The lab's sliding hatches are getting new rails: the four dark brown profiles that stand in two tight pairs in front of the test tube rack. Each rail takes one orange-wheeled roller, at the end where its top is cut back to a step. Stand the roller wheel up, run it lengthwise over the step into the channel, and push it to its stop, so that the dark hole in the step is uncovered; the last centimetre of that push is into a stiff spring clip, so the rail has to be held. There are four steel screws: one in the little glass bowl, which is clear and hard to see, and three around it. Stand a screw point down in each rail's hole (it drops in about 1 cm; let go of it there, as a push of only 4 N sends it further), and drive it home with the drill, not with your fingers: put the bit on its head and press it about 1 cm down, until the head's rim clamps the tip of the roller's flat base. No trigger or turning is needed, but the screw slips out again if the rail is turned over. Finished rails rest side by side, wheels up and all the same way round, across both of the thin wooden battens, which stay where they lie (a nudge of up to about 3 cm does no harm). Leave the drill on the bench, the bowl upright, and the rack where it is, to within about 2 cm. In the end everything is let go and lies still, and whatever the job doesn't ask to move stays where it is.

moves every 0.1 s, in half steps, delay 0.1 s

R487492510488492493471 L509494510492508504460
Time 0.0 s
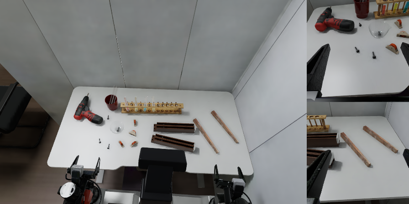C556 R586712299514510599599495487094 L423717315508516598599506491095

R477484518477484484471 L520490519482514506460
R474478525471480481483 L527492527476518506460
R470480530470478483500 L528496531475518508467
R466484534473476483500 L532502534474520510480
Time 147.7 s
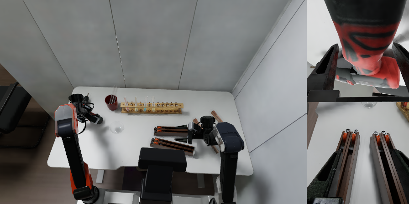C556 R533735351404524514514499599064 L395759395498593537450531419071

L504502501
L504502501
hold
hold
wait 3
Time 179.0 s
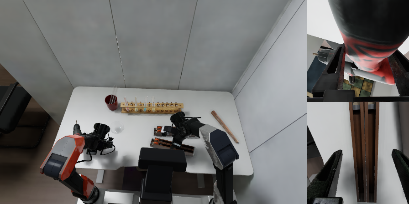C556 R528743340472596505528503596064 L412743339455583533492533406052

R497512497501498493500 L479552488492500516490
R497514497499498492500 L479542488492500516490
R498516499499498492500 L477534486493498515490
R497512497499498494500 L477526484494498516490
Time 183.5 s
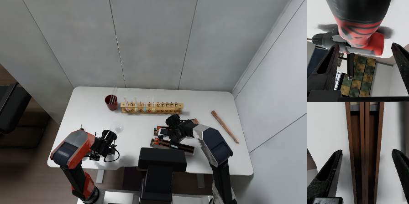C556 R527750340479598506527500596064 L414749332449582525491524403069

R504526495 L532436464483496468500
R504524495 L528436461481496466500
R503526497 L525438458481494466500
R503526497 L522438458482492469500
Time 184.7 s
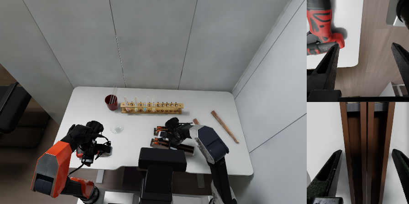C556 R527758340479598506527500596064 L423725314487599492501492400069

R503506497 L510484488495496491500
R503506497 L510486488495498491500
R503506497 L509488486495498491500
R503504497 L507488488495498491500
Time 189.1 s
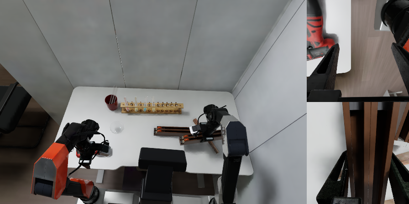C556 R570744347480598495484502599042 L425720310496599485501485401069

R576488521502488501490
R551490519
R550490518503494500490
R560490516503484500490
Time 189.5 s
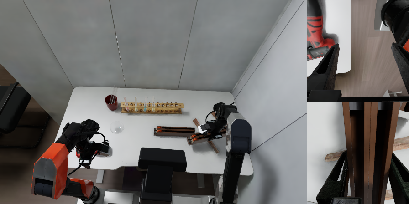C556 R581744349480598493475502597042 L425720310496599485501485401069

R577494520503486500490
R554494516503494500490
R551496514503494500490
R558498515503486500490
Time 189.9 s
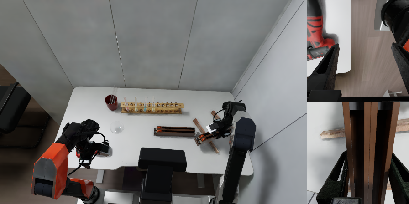C556 R593744351480598491465502594042 L425720310496599485501485401069

R571502518503488500490
R554500513503494500490
R526512509503498500490
R511520506
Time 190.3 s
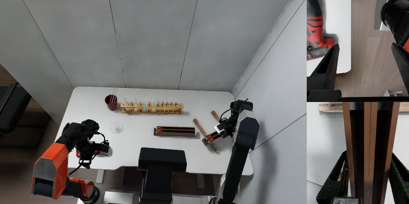C556 R603746353481598490457501590042 L425720310496599485501485401069

R506524502
R506522499500498500490
R503512500
R503506503
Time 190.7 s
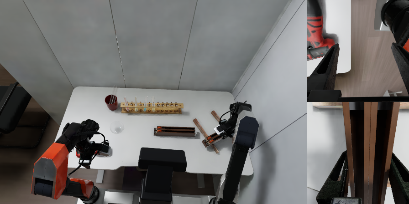C556 R604752354481598489456501590042 L425720310496599485501485401069

R502504501
R502504501
R500506500
R500508503
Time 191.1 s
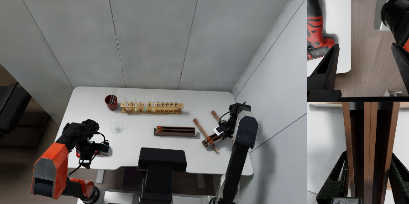C556 R604754354481598490456501590042 L425720310496599485501485401069

R500506500
R500502503
R500500503
hold
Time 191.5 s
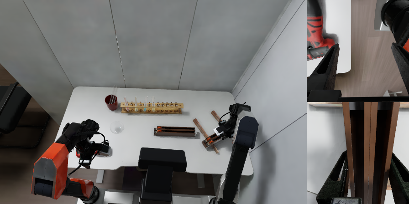C556 R604754354481598490456501590042 L425720310496599485501485401069

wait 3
R500500500500500500514
R500500500500500500508
R500500500500500500506
hold
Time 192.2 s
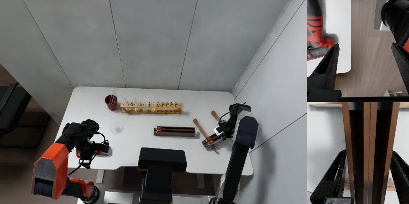C556 R604754354481598490456501590050 L425720310496599485501485401069

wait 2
R500470500
R500444500
R502426504
R503424505
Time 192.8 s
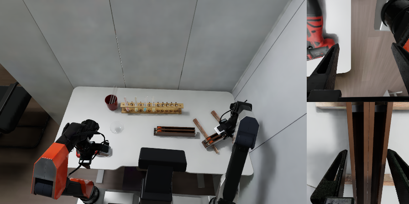C556 R604748353481598489456502590050 L425720310496599485501485401069

R475446508504506495500
R447466511505512494500
R427478510502510494500
R424486507501510496500
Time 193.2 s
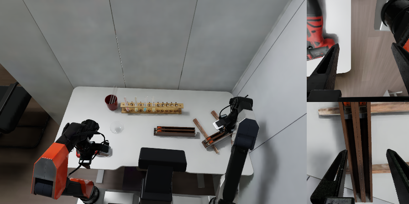C556 R598738355483598492462500593050 L425720310496599485501485401069

R425492508501510496500
R425494505499510494500
R424496507501510493500
R423498509502510494500
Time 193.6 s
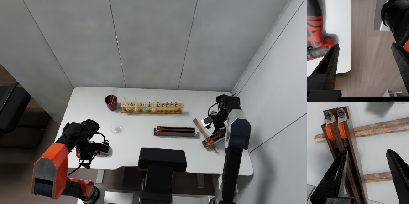C556 R584737357486599494472502596050 L425720310496599485501485401069

R424498507502510494500
R424500507501510493500
R424502507499510494500
R423502509501510496500
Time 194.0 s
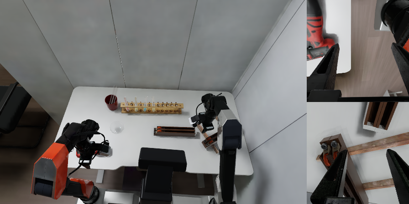C556 R570737359490599496482502598050 L425720310496599485501485401069

R424506510502510494500
R424508510502510494500
R423508509502510494500
R424510510501512493500
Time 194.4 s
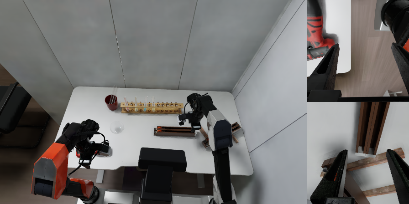C556 R555738361494600498492501600050 L425720310496599485501485401069

R428512508499510494500
R438512509501506496500
R452510507501506496500
R465514505
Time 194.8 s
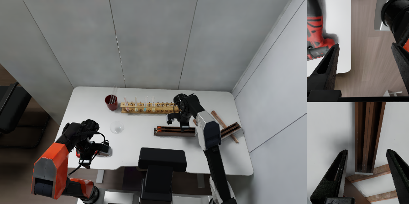C556 R543740363498600499500501600050 L425720310496599485501485401069

R473518504501504498500
R480516502
R483514502
R486512501501502498500
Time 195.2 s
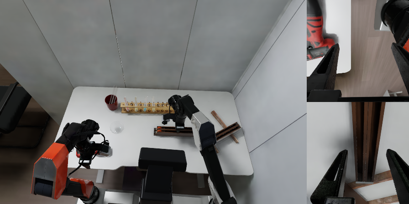C556 R538743363499600499503501600050 L425720310496599485501485401069

R489510501
R489510501500502497500
R487510503
R489508501
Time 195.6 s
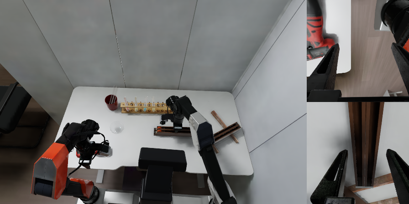C556 R536745364500600500505500600050 L425720310496599485501485401069

R494504498
hold
hold
hold
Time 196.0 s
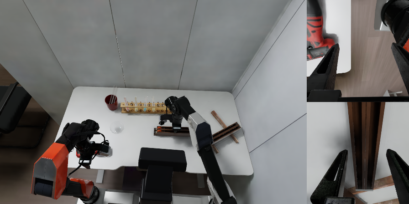C556 R535746364500600499505501600050 L425720310496599485501485401069

hold
R498512499500500500514
R498524499500498500514
R501536496498498499508
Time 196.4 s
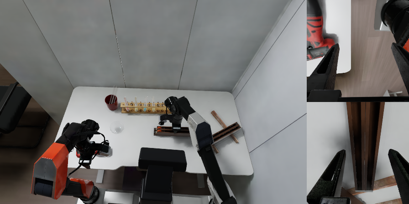C556 R535747364500600500505500600059 L425720310496599485501485401069

R501538496
R503528497
R501522498
R501522498
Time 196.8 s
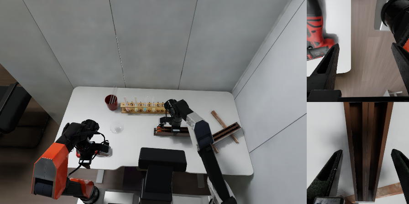C556 R535753364500600500505500600063 L425720310496599485501485401069

R501520498
R503518497
R501516498
R501518498
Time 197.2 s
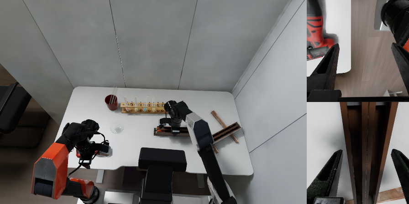C556 R535756364500600500505500600063 L425720310496599485501485401069

R501518498
R501516498
R501510498
R500504500
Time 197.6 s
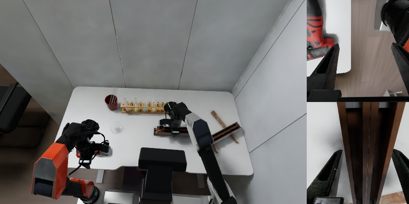C556 R535759364500600500505500600063 L425720310496599485501485401069

hold
hold
R501502498500500500460
R501502498500500500460
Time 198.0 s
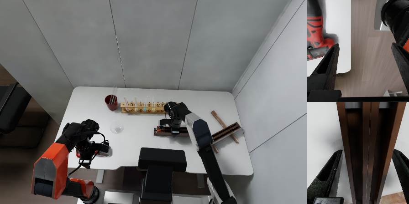C556 R535759364500600500505500600056 L425720310496599485501485401069

R501502498500500500460
R500500500500500500460
R500500500500500500460
R500500500500500500460
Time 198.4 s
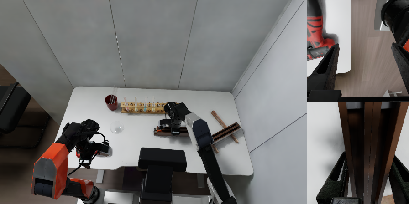C556 R535759363500600500505500600042 L425720310496599485501485401069

R500472500
R500444500
R528432513502492501490
R554432532507486504490
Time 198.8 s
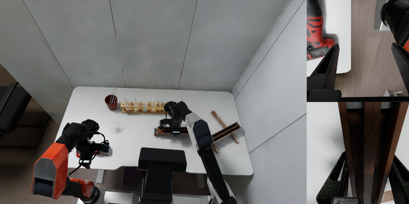C556 R536755362502600496503504600042 L425720310496599485501485401069

R576446534506490502490
R581456531504490501490
R572462526503488503490
R572466523503488503490
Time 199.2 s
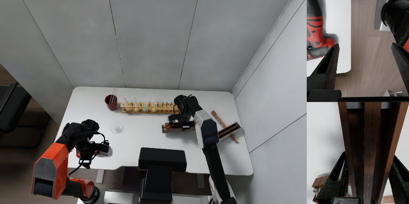C556 R549748366502600497491503600042 L425720310496599485501485401069

R574470520506490502490
R575472516504490501490
R575470510503488503490
R575470510503488503490
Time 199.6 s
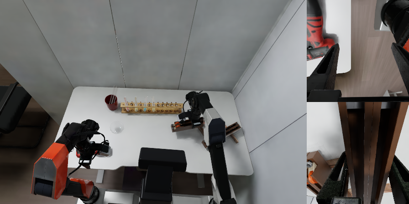C556 R563744369501600497481503598042 L425720310496599485501485401069

R578472510504488501490
R579474506506488502490
R578478503506488502490
R579478498504488501490
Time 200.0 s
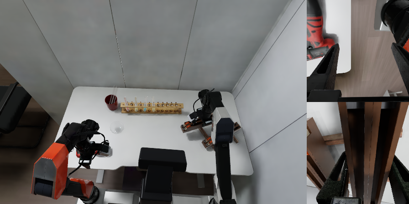C556 R577742370500600497469503595042 L425720310496599485501485401069

R579480496504488501490
R579484493504488501490
R579484490504488501490
R556508492504492501490
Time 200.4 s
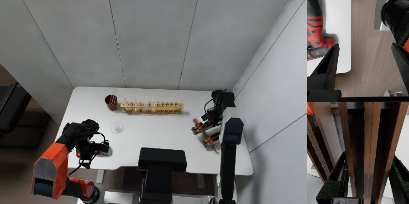C556 R592741368500600497458502591042 L425720310496599485501485401069

R535530495
R514522496
R504520495
R503520503
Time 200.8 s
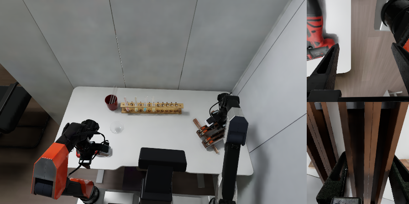C556 R598747367500600498456502590042 L425720310496599485501485401069

R502522501
R502518501
R500510503
R500506503
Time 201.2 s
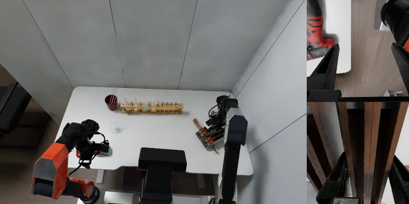C556 R598752367500600498456502590042 L425720310496599485501485401069

R500504503
R500502503
R500504503
R502508504
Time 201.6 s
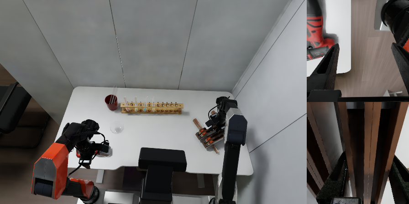C556 R598754367500600498456501590042 L425720310496599485501485401069

R502504504
R502500504
R502500504
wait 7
R499500502500498500514
R499500502500498500508
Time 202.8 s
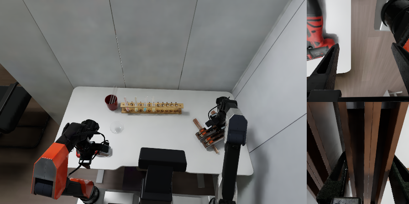C556 R598754367500600499456501590042 L425720310496599485501485401069

R499500502500500500506
R503498497
R503496497
R501496496
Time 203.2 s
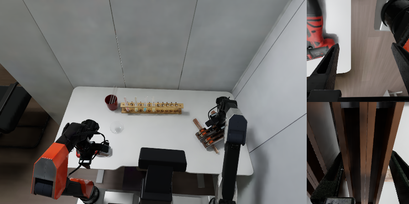C556 R598755368499600500456500590050 L425720310496599485501485401069

R501478496
R502458494
R503434497
R501420498
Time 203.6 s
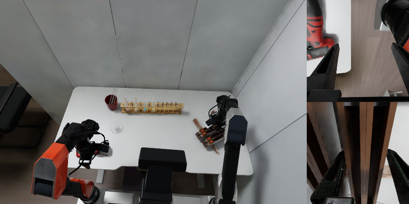C556 R598750368499600499456501590050 L425720310496599485501485401069

R502410478
R503406459
R503438466
R503474484
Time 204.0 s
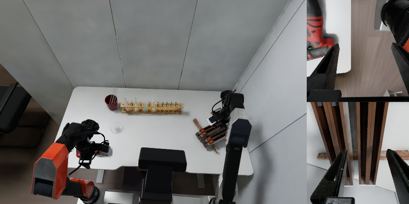C556 R598735364499600500456500590050 L425720310496599485501485401069

R502498491
R502500491
R502498491
R501498493
R501498493
R502498491
R502498491
R502498491
R502498494
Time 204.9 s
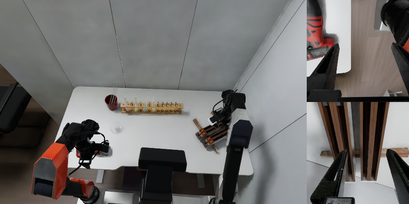C556 R598733364499600500456499590050 L425720310496599485501485401069

R502498494
R502498494
R502496494
R502498494
R502498494
R502498494
R502496494
R502496494
R503496497
R503498497
R503498497
R502498494
R502498494
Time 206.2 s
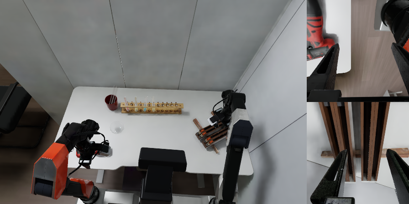C556 R598733363499600500456500590050 L425720310496599485501485401069

R501498496
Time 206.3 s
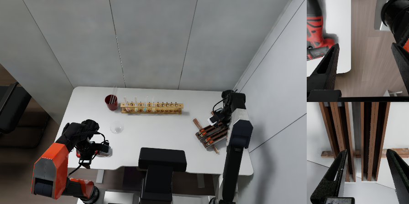C556 R598733363499600500456500590050 L425720310496599485501485401069

done
